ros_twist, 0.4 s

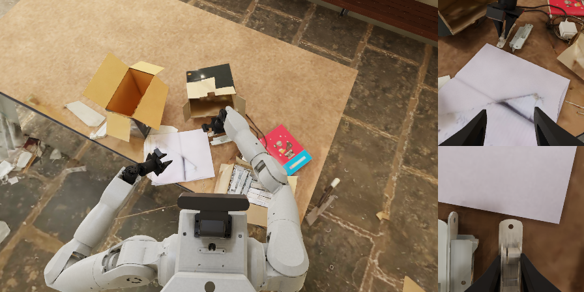R 682 30 29, -8 31 -95, 91 40 6, 18. L 445 251 206, 56 -63 -53, -74 -67 2, 45. Camera 50 -6 1447, 36 0 -93, 5 -100 1

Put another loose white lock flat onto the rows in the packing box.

right_twist: {linear: {x: 0.000, y: -0.036, z: 0.136}, angular: {x: 0.00, y: 0.00, z: 0.01}}
right_gripper: {position: 0.000}
left_twist: {linear: {x: 0.000, y: 0.000, z: 0.000}, angular: {x: 0.00, y: 0.00, z: 0.00}}
left_gripper: {position: 0.045}
